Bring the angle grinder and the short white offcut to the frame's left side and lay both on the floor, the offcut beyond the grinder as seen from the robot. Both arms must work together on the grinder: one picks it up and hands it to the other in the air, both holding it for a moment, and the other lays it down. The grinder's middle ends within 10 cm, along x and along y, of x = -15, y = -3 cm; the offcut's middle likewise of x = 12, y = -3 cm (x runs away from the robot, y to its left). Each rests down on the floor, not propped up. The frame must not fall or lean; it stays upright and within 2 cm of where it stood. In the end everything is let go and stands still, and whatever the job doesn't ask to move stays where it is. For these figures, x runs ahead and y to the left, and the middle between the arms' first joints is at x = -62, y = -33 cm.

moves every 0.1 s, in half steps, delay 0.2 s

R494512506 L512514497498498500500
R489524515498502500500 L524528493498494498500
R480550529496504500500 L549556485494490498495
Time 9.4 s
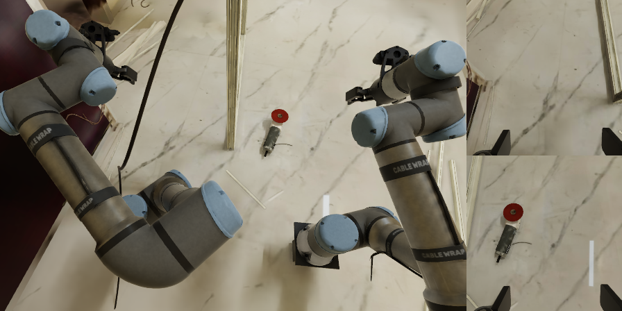C561 R605653383504590543600500492087 L410650401503589546600500493087

R471574544494506502500 L571580478492484496495
R460600559492508502500 L594608470488480497491
R452620569490510503500 L614630465486476495491
R447632575488510503500 L626644460486474495489
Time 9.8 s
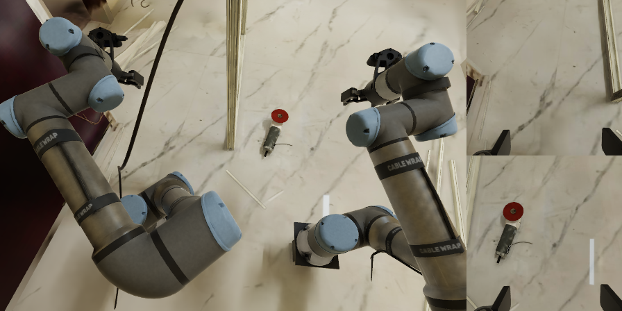C561 R603658386504591542600500491087 L415656399502590544600499497086

R443640580488510503500 L634654458484472495491
R441644582488510503500 L638658456484470495489
R439646582488510503500 L639660453484470495491
R439648582488512503500 L641662453484470495489
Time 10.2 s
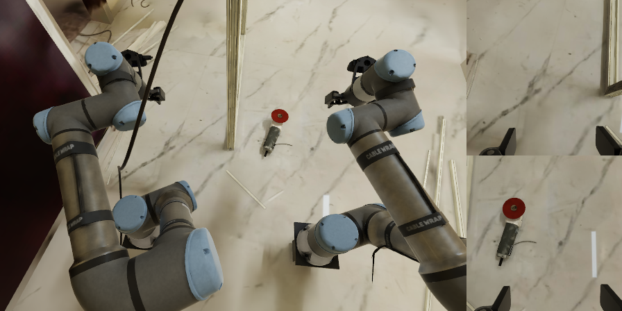C561 R597673395505592538599500487087 L429672395500592538600497507077

R439648582488512503500 L641662453484470495491
R439648582486512503500 L641662453484470495489
R439648584486512503500 L641662453484470495491
R439648584486510503500 L641662453482470495488
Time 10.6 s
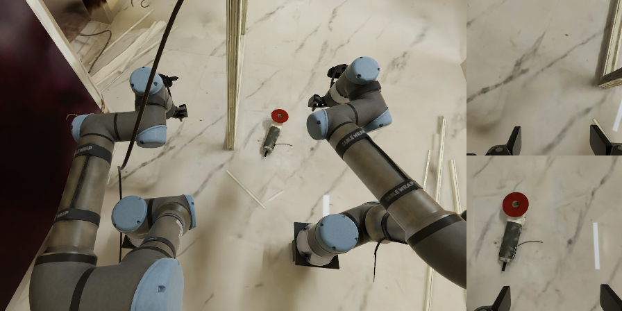C561 R590690405505594533598501482087 L446692390498595531598495520068

R439648584488510503500 L641662451482470495491
R439648584488510503500 L641662451482468495489
R439648584488510503500 L641662451484468495491
R439648584488512503500 L641664451484468495489
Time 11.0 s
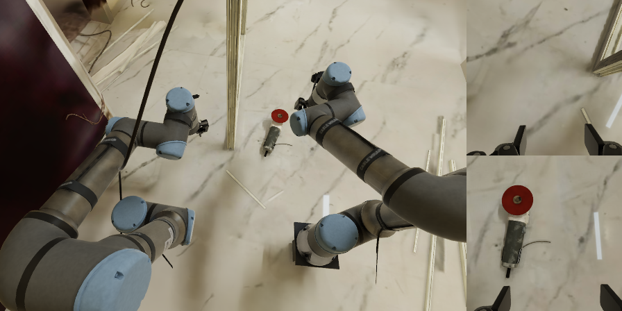C561 R583708415506596527597501478087 L463711385497597524594495533058

R439648584488512503500 L641664451484470493491
R439648584488512503500 L641664451484470493489
R439648586488512505500 L641664451482470493491
R437646586488512505500 L641664451482470493489
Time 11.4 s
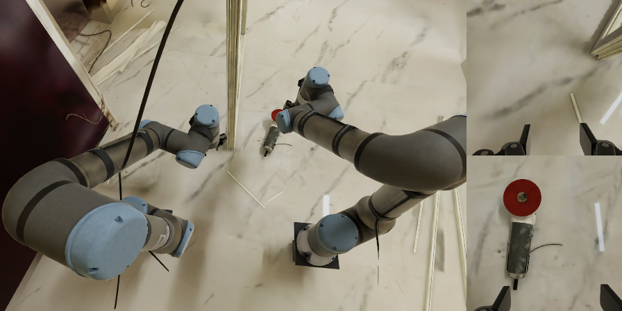C561 R576726425506597522596500473087 L481730380497599517589495545050

R437648586488510505500 L643662451482470495491
R441640582488510503500 L635654454484472495490
R445634578488510503500 L630648456484472495492
R452616567490508503500 L612628461486476495492
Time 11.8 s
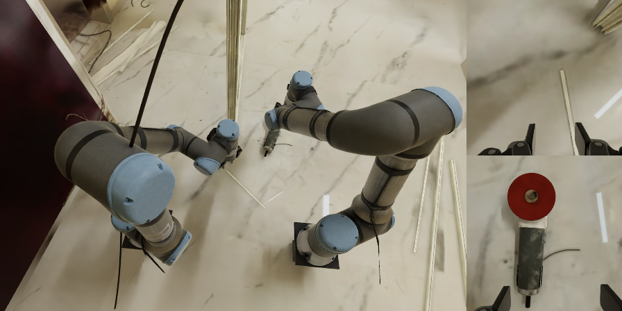C561 R568744435505599517595501468087 L497750374498600509582497556041

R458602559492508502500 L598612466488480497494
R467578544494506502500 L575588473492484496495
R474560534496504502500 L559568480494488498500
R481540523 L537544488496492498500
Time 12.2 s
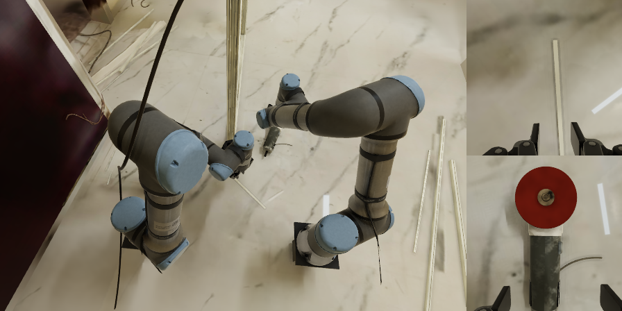C561 R563758443504599512594500465087 L511766370499600502576499565033

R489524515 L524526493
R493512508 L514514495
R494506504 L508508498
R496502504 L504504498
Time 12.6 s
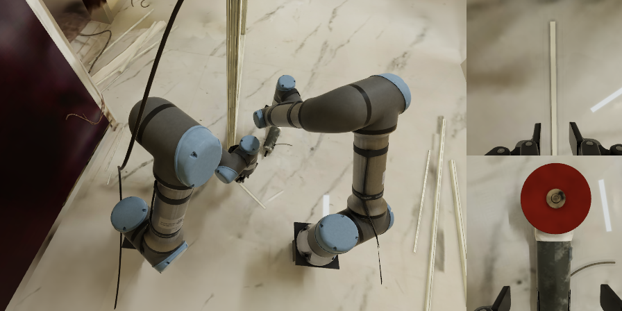C561 R560764446504599511593500464087 L517772368500600500573500568030

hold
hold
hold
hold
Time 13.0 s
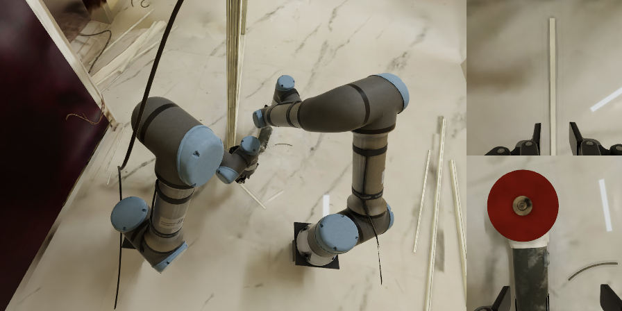C561 R560764447504599510593500463087 L517773368500600500573500568030

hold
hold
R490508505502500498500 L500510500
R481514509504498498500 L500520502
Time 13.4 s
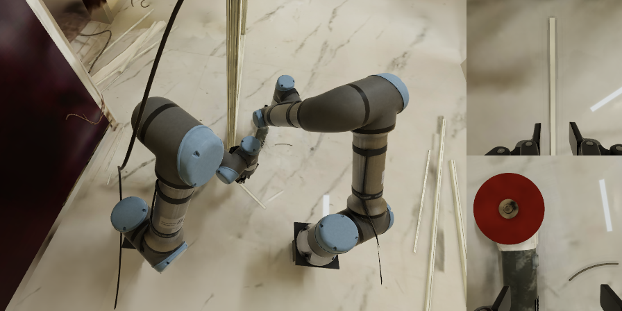C561 R560764447504599511593500463087 L518773368500600500573500568030

R457528521510496495500 L500542502
R438540532514494493500 L500562502
R430562540518492493500 L502580502
R429578544518492493500 L502594504
R447596543514494495500 L502594504
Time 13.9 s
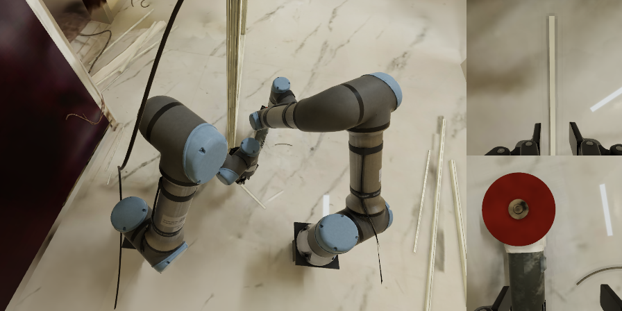C561 R555767449505599514594500465087 L518777368500600500573500568030

R466608538510496495500 L502590504
R484610533506496498500 L502580502
R496608528 L502570502
R501596522 L500558500
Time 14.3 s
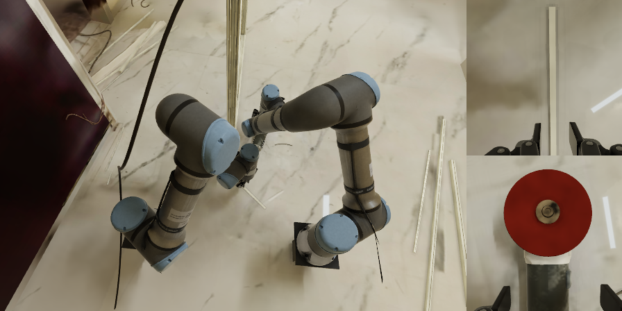C561 R548778454507598520595500467087 L518788368500600500573500568030

R505586520 L500548500
R507566516 L500538500
R507552512 L500528500
R504534508 L500518500
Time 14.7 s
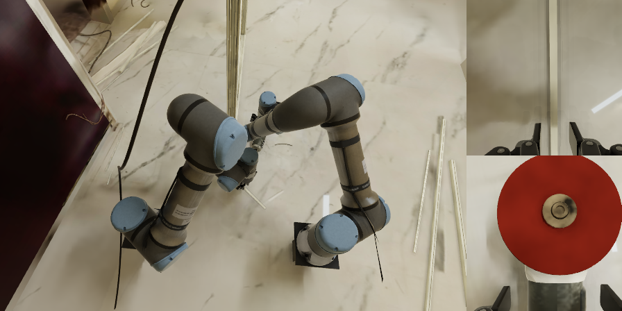C561 R548790457507598521595500468087 L518795368500600500573500568030

R502520504 L500512500
R502512502 L500506500
R502506502 L500504500
hold
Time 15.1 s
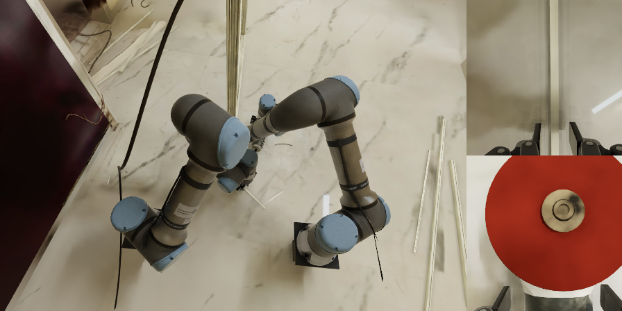C561 R548795458507597521595500469087 L518798368500600500573500568030

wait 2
R502502500 L500502500
R500504500 L500504500
R500506500 L500504500
R500506500 L500506500
R500506502 L500506500
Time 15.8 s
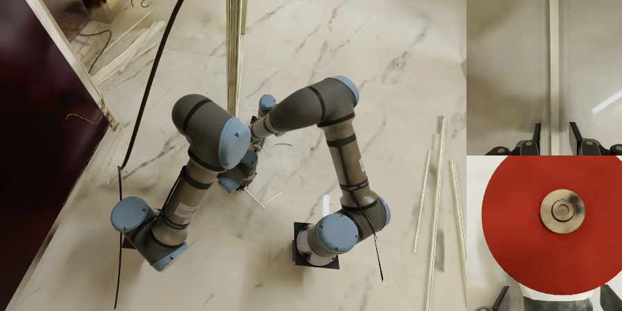C561 R549795458507597521595500468087 L518798368500600500573500568030

R500506502 L500508500
R500508502 L500508500
R500508502 L500508500
R500508502 L500508500
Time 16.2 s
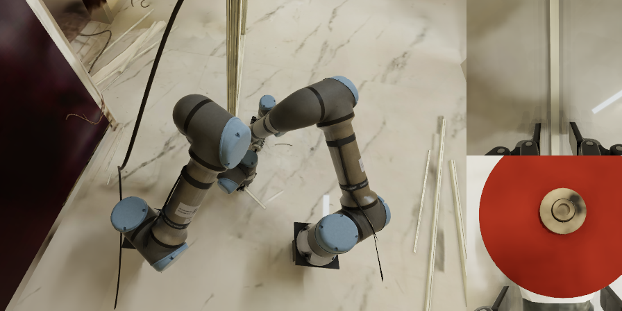C561 R549796459507597521595500468087 L518799368500600500573500568030

R500508502 L500508500
R500508502 L500508500
R500508502 L500508500
R500508502 L500508500
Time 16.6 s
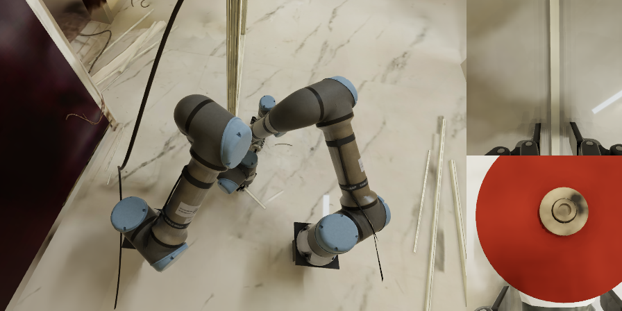C561 R549797459507597521595500468087 L518800368500600500573500568030

R500508500 L500508500
R500506500 L500508500
R500506500 L500508502
R500500500 L500500500
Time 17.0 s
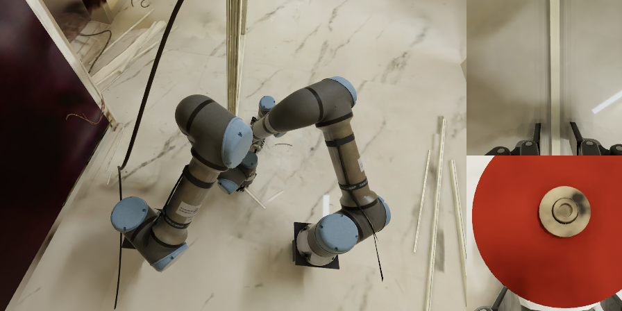C561 R549798459507597521595500468087 L518801368500600500573500568030

R500500500
L500498500
L500496500
L500494498
L498492498
L500492500
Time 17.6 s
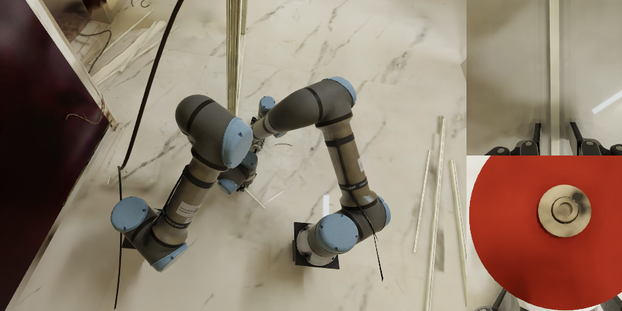C561 R549799459507597521595500468087 L518801368500600500573500568031

R500500500500500500460 L498494500500500500470
R500500500500500500460 L500496500500500500470
R500500500500500500460 L500496500500500500470
hold
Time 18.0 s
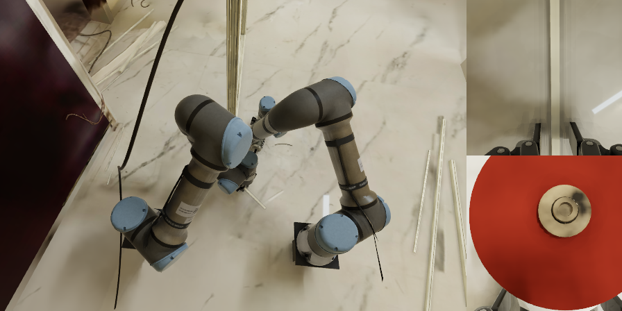C561 R549799459507597521595500468087 L518801368500600500573500568030

R500500500500500500460 L500496500500500500480
R500500500500500500460 L500498500500500500493
R500500500500500500460 L500500500500500500493
R500500500500500500460 L500500500500500500493
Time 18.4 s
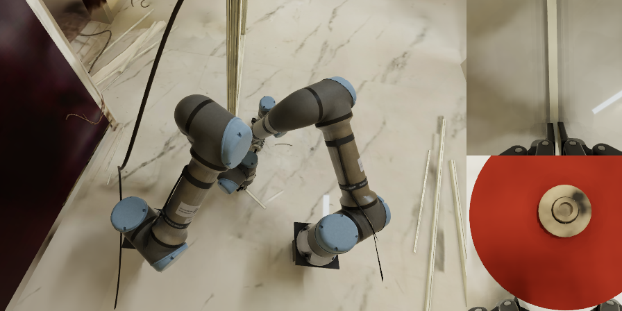C561 R549799459507597521595500468059 L518800368500600500573500568007

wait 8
R500492500 L500482500
R502482500 L500464500
R502466500 L486428507
R504448500 L475398514
R504428504 L430402542500496500493
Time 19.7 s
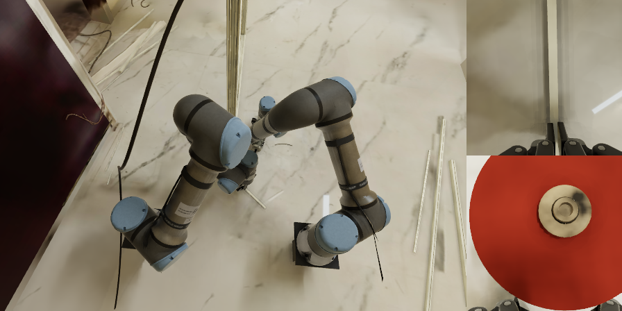C561 R549798459507598521595499468059 L518798368500600500573500568007

R506414502 L392416567500492500493
R508400494 L357440587500490500493
R509390483502502500490 L334458600500488500493
R513394453502508500490 L322472607500488500493
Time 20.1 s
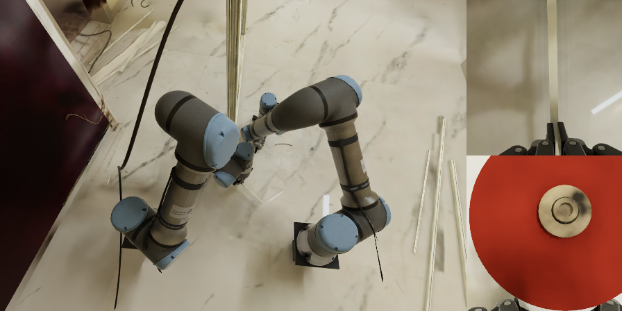C561 R550792458508598520595499469059 L511787372500600500572500569007

R515400425502512500490 L316478611500488500493
R516422395502516500490 L315482616500488500493
R516442373502518500490 L313484618500488500493
R513458359502522500490 L319486627500488500493
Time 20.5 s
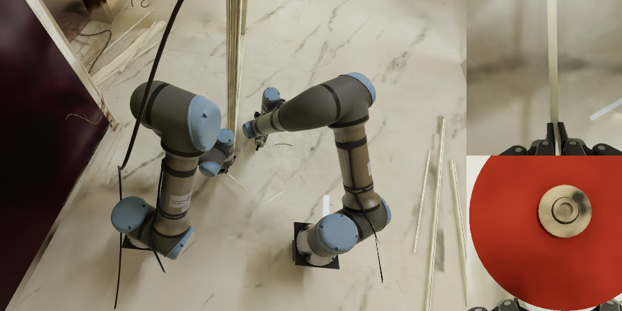C561 R551780453508598520594499466059 L491783385500600500569500572007

R511470351502524502490 L328488637500488500493
R507476347502528502490 L343492652500488500493
R501478346502532502490 L358492667500488500493
R492480344502536500490 L379498682500488500493
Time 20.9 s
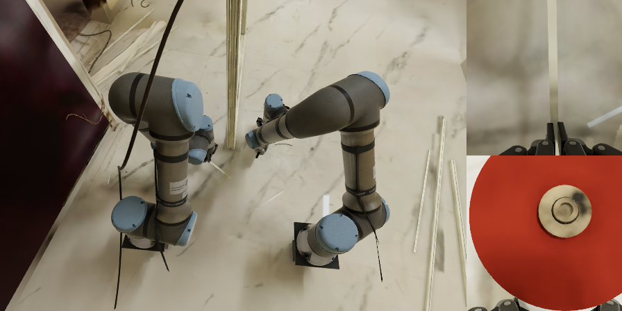C561 R553774437510598520591499458059 L470782400500600500565500576007

R484480345502540500490 L397502691500488500493
R476482345502546500490 L420504701500488500493
R469484348502552500490 L439508708500488500493
R455484350500558500490 L453508713500488500493
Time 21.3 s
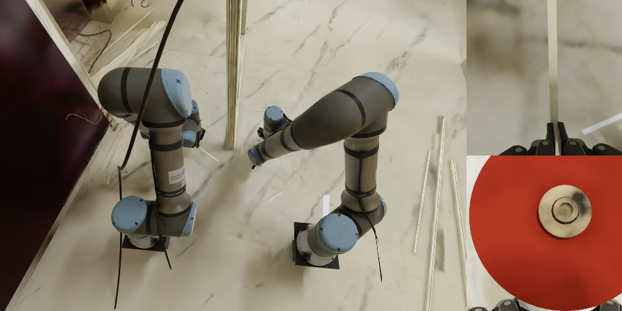C561 R552772418513598518584499445059 L455781422500600500561500579007

R445486355500562500490 L461510717500488500493
R424488366502568500490 L467510716500488500493
R408488377502572500490 L471512718500488500493
R387490395502576500490 L473516710500488500493
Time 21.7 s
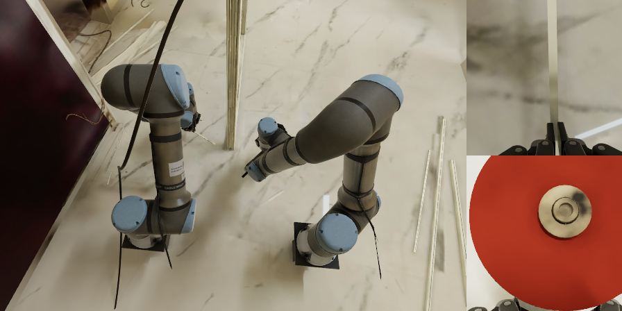C561 R547771399517598514569499427059 L448782447500600500557500582007

R374492410502578500490 L474520704500488500493
R361492428502580500490 L478538672500490500493
R350492445502580500490 L481556641500492500493
R353494459502574500490 L486570599
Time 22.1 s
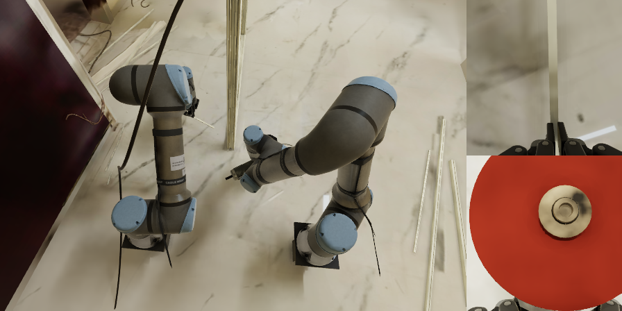C561 R535770386521597509543499410059 L445784473500600500553500585007

R358498469500570500490 L490578567
R374498478500560500490 L494574538
R389500483500550500490 L495566520
R413500489500538500490 L497552510
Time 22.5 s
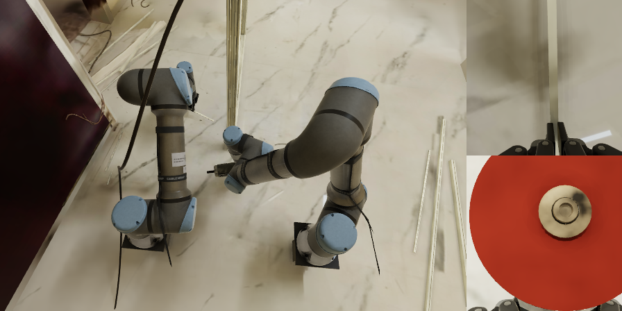C561 R518769380523597503513500401059 L444791487500600501551500586007

R433500492500530500490 L496540506
R456498497500520500490 L498528502
R474498498500512500490 L498518502
R484498499 L498510500
